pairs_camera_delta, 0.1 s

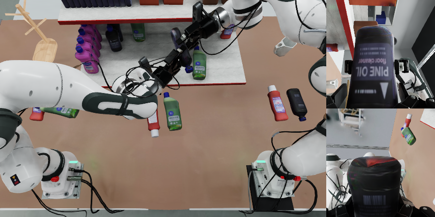R 64 -253 801, -82 57 -1, 14 21 97, 70. L 91 -231 795, 68 -73 9, -11 -22 -97, 88. Camera 1044, 0 -36 -93

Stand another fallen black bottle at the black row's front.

R: position x=+0 y=+0 z=+0 grip=-40 | L: position x=-1 y=+1 z=-3 rotation rx=+0.0 ry=+0.2 rz=+0.0 grip=+1
